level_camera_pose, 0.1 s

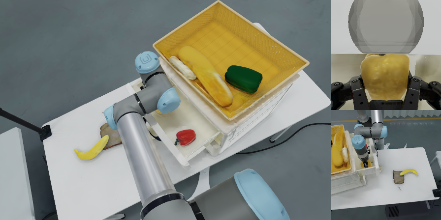R -145 851 406, 0 100 0, -57 0 82, 62. Camera 1053, -14 91 40, 99 15 0
R464713352500600500443500582062

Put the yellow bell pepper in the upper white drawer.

R464714352500600500442500582079
